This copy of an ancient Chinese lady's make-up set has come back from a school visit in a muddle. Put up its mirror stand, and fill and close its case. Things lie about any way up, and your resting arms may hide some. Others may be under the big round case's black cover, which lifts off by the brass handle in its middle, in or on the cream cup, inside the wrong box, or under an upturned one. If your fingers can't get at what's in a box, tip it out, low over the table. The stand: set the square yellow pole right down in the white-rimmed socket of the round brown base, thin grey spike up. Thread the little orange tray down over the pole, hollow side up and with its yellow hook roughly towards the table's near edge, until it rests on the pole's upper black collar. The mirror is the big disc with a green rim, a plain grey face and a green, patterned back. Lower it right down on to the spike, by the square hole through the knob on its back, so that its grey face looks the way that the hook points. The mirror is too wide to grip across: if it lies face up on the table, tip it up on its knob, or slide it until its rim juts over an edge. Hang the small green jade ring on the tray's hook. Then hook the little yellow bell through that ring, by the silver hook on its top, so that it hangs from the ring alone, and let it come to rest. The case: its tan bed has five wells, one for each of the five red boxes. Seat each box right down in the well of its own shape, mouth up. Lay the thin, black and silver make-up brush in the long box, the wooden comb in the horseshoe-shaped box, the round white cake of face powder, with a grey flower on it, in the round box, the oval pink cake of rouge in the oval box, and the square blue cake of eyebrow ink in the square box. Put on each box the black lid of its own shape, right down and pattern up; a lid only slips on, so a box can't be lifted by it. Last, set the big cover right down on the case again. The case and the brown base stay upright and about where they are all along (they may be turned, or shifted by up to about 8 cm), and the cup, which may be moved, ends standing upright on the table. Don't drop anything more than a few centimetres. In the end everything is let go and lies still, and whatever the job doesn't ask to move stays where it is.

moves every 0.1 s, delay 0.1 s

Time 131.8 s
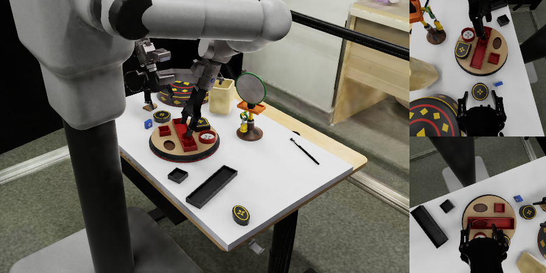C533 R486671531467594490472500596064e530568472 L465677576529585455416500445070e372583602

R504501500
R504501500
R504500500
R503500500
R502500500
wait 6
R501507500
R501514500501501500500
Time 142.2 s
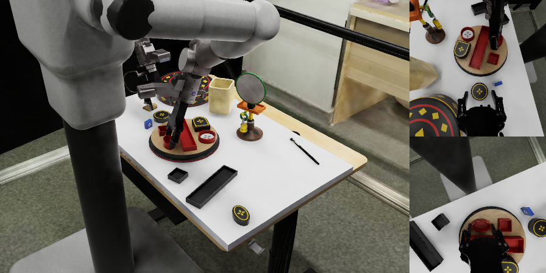C533 R473682528469594488475504597063e525571479 L464678576529585456416500445070e372583602

hold
hold
hold
R500491501
R500482501
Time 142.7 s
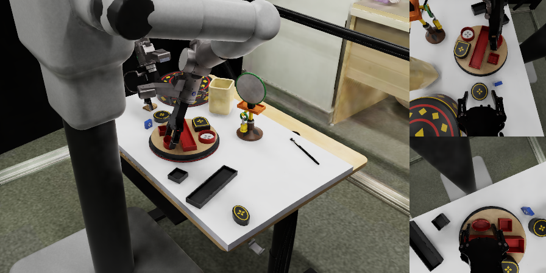C533 R473681528469594487474505597062e526571479 L464678576529585456416500445070e372583602

R501486502
R502495502
hold
hold
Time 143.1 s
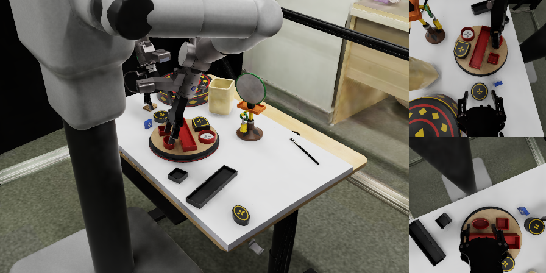C533 R473677528469594488474504597062e527569479 L464678576529585456416500445070e372583601

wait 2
L500508500
L500514500
L500515498
L500509498
L500507499
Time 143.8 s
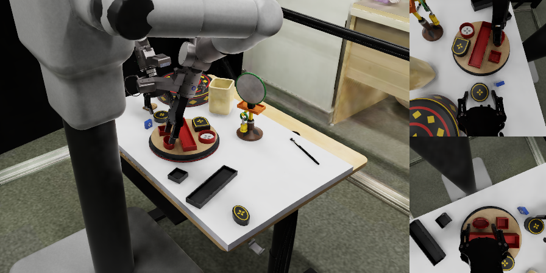C533 R473677529469594488474504597062e527569479 L464683576529585456416500445070e373585601

L501508500
L501508499
L500507499
L500507499
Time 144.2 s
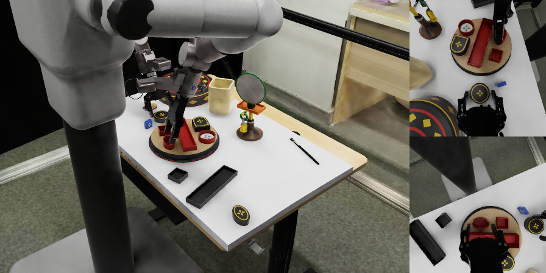C533 R473677529469594488474504597062e527569479 L464685576529585456416500445070e374587601

L500507499
L501506499
L501503499
hold
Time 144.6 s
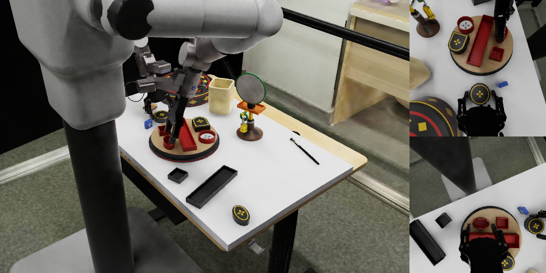C533 R473677529469594488474504597062e527569479 L464688576529585456417500445070e375587600

L500500499500501500460
L500500499500501500460
L501500499500500500460
L501500500500500500460
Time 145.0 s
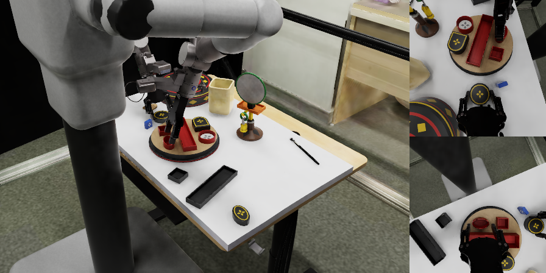C533 R473677529469594488474504597062e527569479 L464688576529585456416500445061e375588600

L501500500500500500460
hold
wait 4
R501485500500504500474
R503470500500509500474
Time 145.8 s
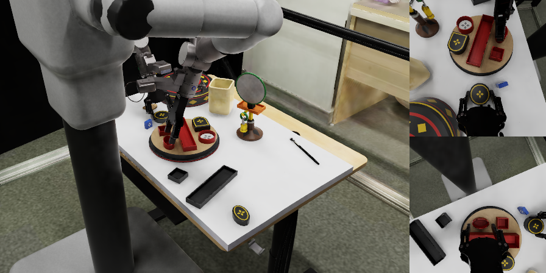C533 R473676528469594488477505597053e528567477 L464688576529585456416500445061e375588600

R504468502501509500484
R504460502501510499500 L501486499
R504450501501512499500 L502473497
R506444503502512499500 L513464490499499497490
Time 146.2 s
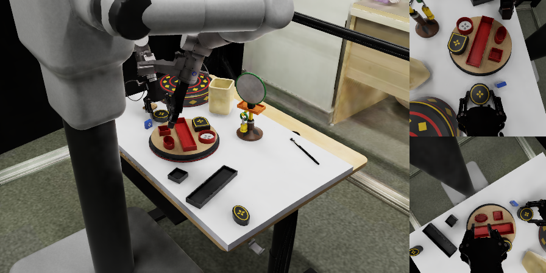C533 R474659528468594493493505600037e531560470 L464683575528585455416499445061e374586601

R507444502501513499500e509479473 L520463482499498496490
R511453502501511500500e507483475 L522469478499498497490
R514463503502509500500 L521476478499498497490
R518468502501509499500 L521480479499498497490
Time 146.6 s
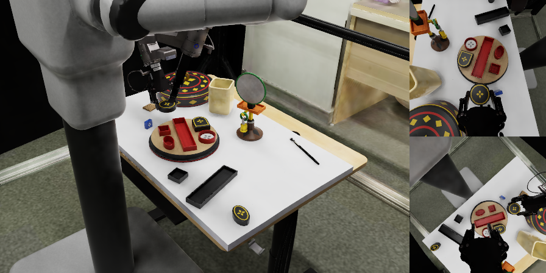C533 R479640528468595499510505599037e534552460 L472672568532584456419501442061e374585601

R525476501501509499500 L523484476499497496490
R533485502501510499500 L526488474499497496490
R532490501501510500500 L521491473499498497490
R533494501501509500500 L520495475499498497490e510518492
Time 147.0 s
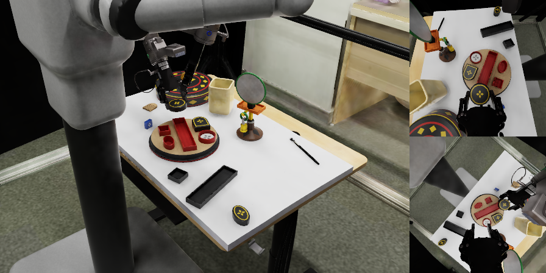C533 R490633528469595504523504597037e535547452 L481667559538582457422503438061e378589600

R535498501501509499500e500492485 L521497475498498497490e511520490
R538500501500510499500e500492487 L522498473498497497490
R539500500500510499500 L520499477499497497490
R539500500500510500500 L517500479499498498490
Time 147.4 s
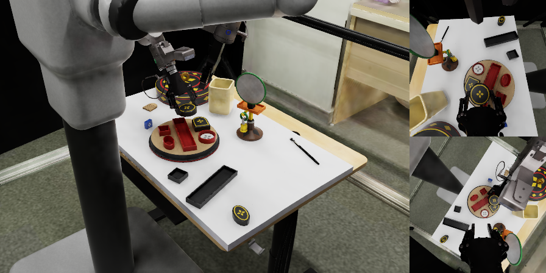C533 R504632528470595508536503593037e536546446 L489667550543580458425505434061e383595597

R538500500500509500500 L516501480499498498490
R538500500501509499500 L515502483499498498490
R538501500501510499500 L512503484499499498490
R539501500500510499500 L511503486499498498490
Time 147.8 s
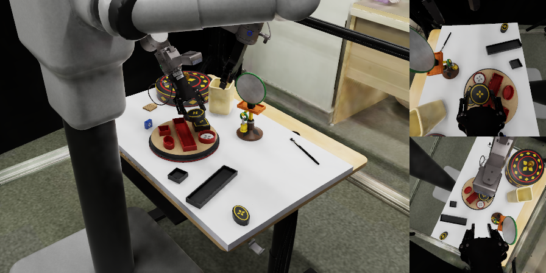C533 R519632528472595513548502588037e535546442 L496667543546578458427507432061e388600594

R538501500500510500500e499495499 L510503487
R537501500500510500500e499495500 L509503489
R540500499500509499500 L509502490499499499490
R538500500500509499500 L508509492
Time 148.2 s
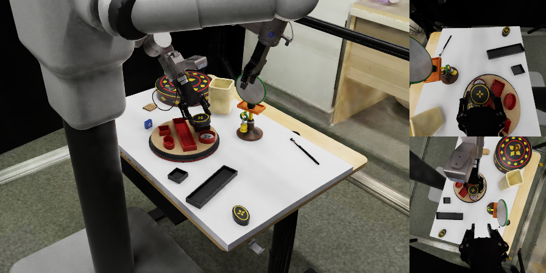C533 R534632528474595517559502581037e535545441 L500669538548577458428507431061e391604592

R537501500500510499500 L506516492500499499490
R536502499500509500500 L505519493
R536502499500509500500 L502511494
R537502500500510500500 L500504498e498505495
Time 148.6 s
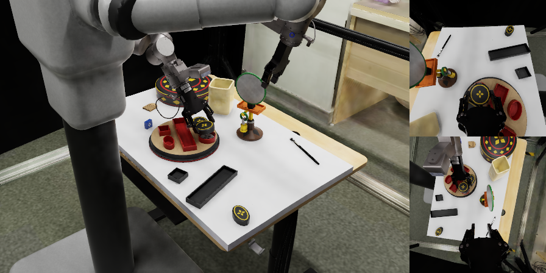C533 R550632528478595520570501572037e535546443 L502675536548577459429507430061e393606589

R536501500500509500500
R536506500500509500500e500501513
R535512501500510499500e500504515
R534514499499509499500
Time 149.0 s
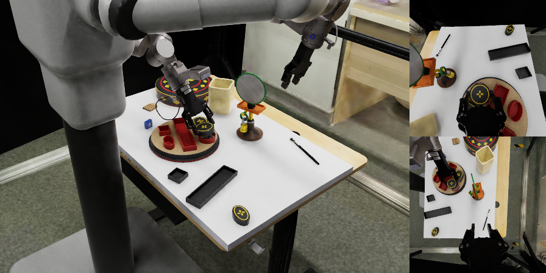C533 R565634528481595524579501561037e536548446 L501675536549577459429507430061e393607588

R524522499500509500500
R519532499500509500500
R514535499499509500500
R509536500499509500500
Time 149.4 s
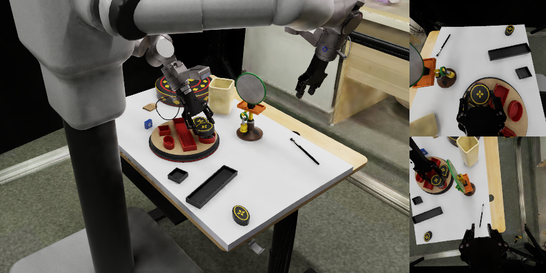C533 R574644527485595526587500550037e536553450 L502675536549577459429507430061e393607588

R505538500500509500500
R503538499500509500500
R502537499500510500500
R501538500500511500500
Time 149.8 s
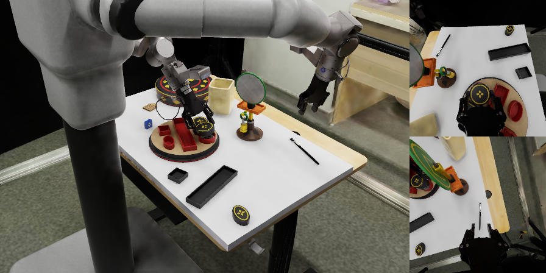C533 R577658528490595528593499537037e535560453 L502675536549577459429507430061e393607588

R499528499499508501500
R498526499499509501500
R502527501500512500500
R499530499500513500500
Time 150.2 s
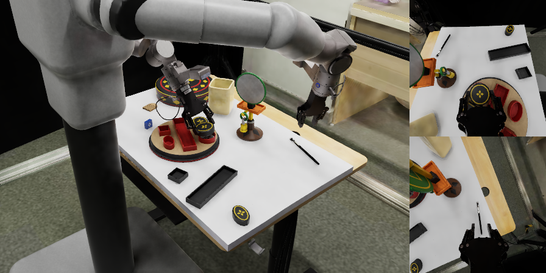C533 R577669528494595529597499522037e534567454 L502675536549577459429507430061e393607588

R499526499500513500500
R497516499500507501500
R498513500500507500500
R501513501500510499500
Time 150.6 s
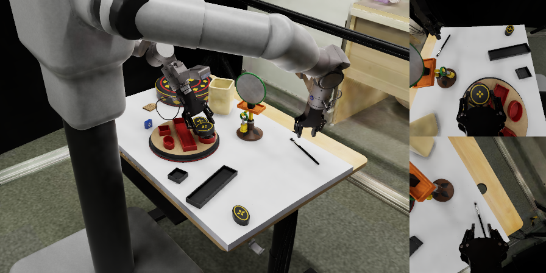C533 R578676527500595530600498507037e533571454 L502675536549577459429507430061e393607588

R497512500500507500500
R497511500500507501500
R498509500500508501500
R499509500500508500500e497511496
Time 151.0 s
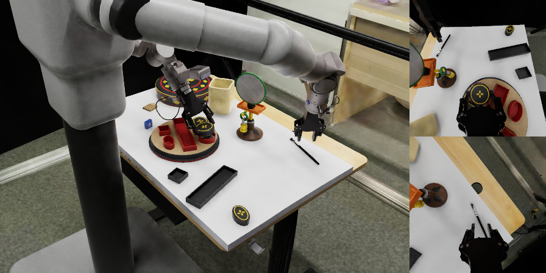C533 R578680527503595530600498495037e533574454 L502675536549577459429507430061e393607588

R498507501500505500500e497510496
R497508500501506500500
R499508500501508500500
R497508499500508501500
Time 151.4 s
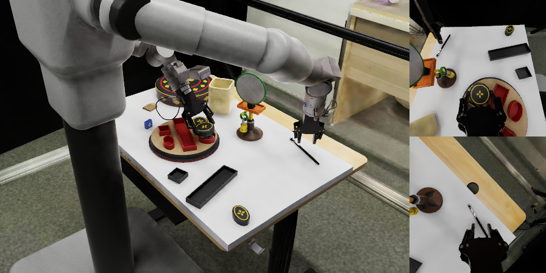C533 R579682528507595530599498485037e532577453 L502675536549577459429507430061e393607588

R498505500500505500500
R497503501
R498502500
R499502499
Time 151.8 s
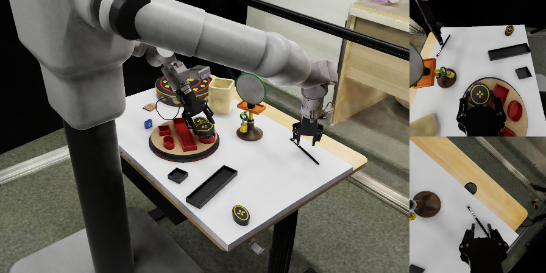C533 R578683528508595530598498481037e531578452 L502675536549577459429507430061e393607588

R499502499
R499502499
hold
hold
hold
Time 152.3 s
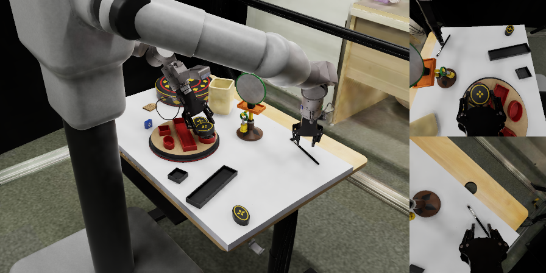C533 R578683527508595530598498481037e531579452 L502675536549577459429507430061e393607589

hold
L500500499499506500490
L500500499499512500490
L502504505501507500490
L503506504
L501507501
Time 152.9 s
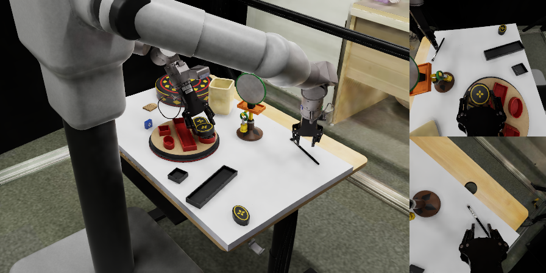C533 R578683527508595530598498481037e531579452 L501675535544576453422507438061e395606590

L501507501
L502506500
L504503499
L506501498
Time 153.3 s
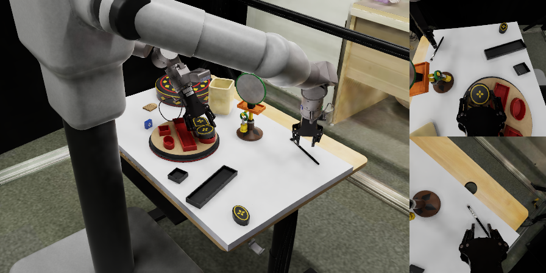C533 R578683527508595530598498481037e531579452 L502677535544576453422507438061e396606589

L506501499
L504501499
L502499499
L502499500501500501490
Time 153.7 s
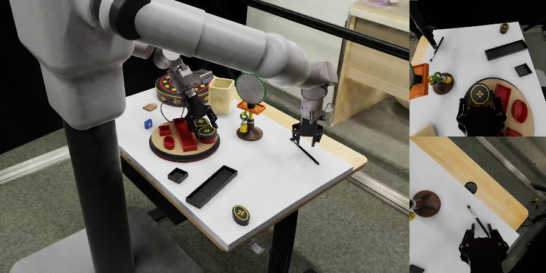C533 R578683527508595530598498481037e531579452 L503678535544577453422507438061e398607588

L502500500502500504490
L502501500502500505490
L503501500502500504490
L502501500502500504490
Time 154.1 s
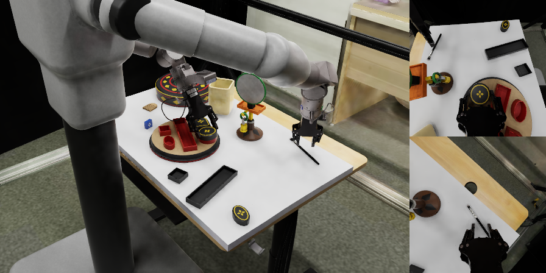C533 R578683527508595530598498481037e531579452 L504678535539580455422503438061e401606588

L502500500502500505490
L503500500502500505490
L503501500502500505490
L502502500502500502490
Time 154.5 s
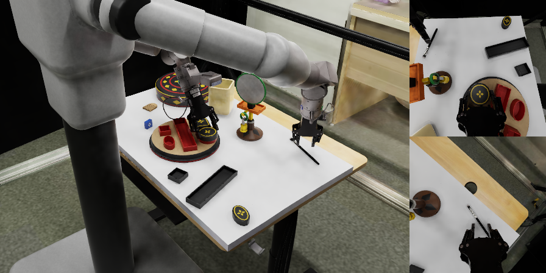C533 R578683527508595530598498481037e531579452 L504679535533584457422499438061e405606588

L502502500
L501503500
L501503500
L501502500
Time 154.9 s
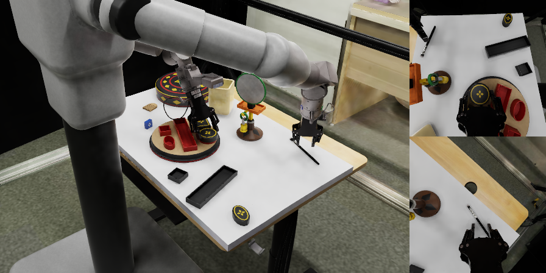C533 R578683527508595530598498481037e531579452 L504680535533585458422500438061e406606588

hold
hold
hold
L501500501500500500514
L501500500500500500507
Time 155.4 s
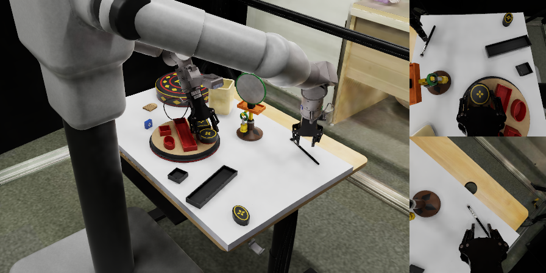C533 R578683527508595530598498481037e531579452 L504680535533585458422500438061e406606588

L501500500500500500505
hold
L499500502
hold
L500491502
L499482502
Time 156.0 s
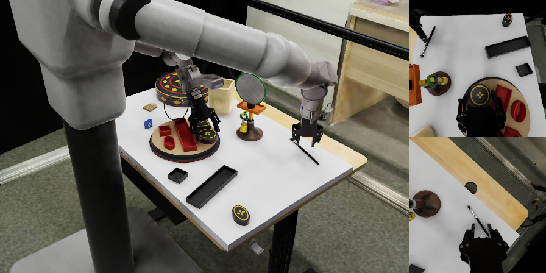C533 R578683527508595530598498481037e531579452 L504679534533585458422500438067e406606588

L500486502
L500495502
L499500503
L499500503
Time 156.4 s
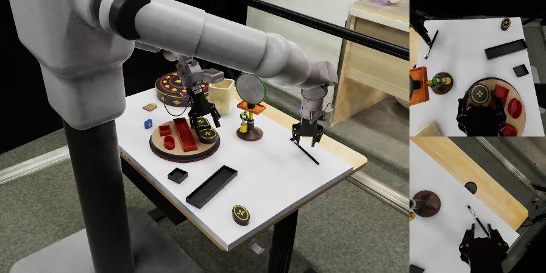C533 R578683527508595530598498481037e531579452 L505675534533584458422500438067e406605589

L499500502
L499500502
L499500502
L499500502
L499500502
L499500502
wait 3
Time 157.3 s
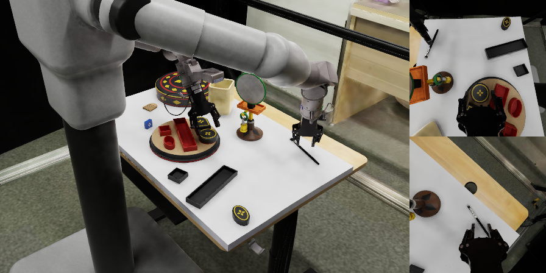C533 R578683527508595530598498481037e531579452 L504675535533585458422500438067e406605589

hold
R500506500
R500511500500499500500
R498511500
R499509499
R500508499
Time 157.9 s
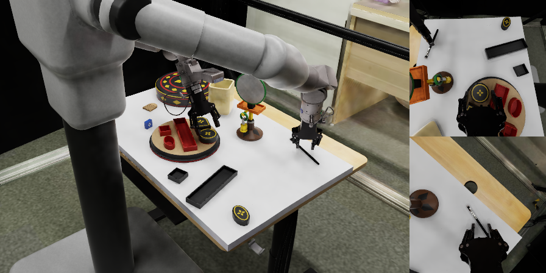C533 R578687528508595530598498481037e530581454 L504675535533585458422500438067e406605589

R499509499
R499507500
R499506500
R500505499
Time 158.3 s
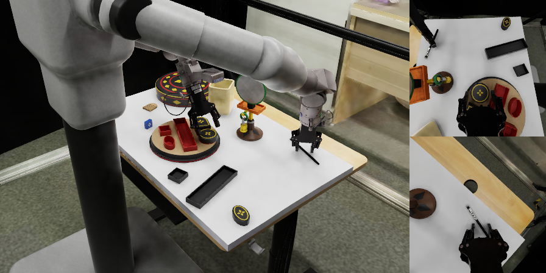C533 R578689528508595530598498481037e530582455 L504675535533585458422500438067e406605589

R499505499499500500486
R498505498499500501486
R498505498499500501483
R500505497499500500490
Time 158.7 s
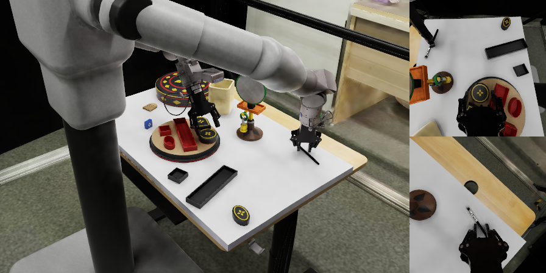C533 R578690529507595531598498481021e529583457 L504675535533585458422500438067e406605589

R500505497499500500489
R500505496499500500493
R499504496499500500487
R499504496499500500491
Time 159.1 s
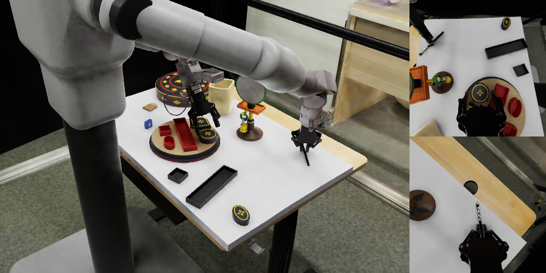C533 R578690529507595531598498482007e529583457 L504675535533585458422500438067e406605589

R499503497499500500494
R499503497499500500495
R500503496499500500495
R500503496
R499503496
R499503497
R499503497
R499503496
R499503496
R499503497
R499503497
R499503496
R499503496
R499503497
R499503497
R499503496
R499495496 L487498507497499497478
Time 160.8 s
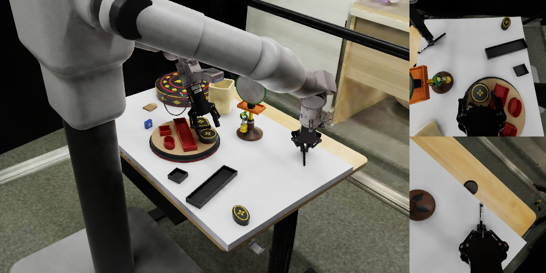C533 R578690529508595531598498482006e529582456 L504675535533585458422500438067e403604590

R499487497 L474496514494498494478
R501483499 L470500517494497495487
R502474502 L470499515494497495500
R500466501 L469498516493497494500
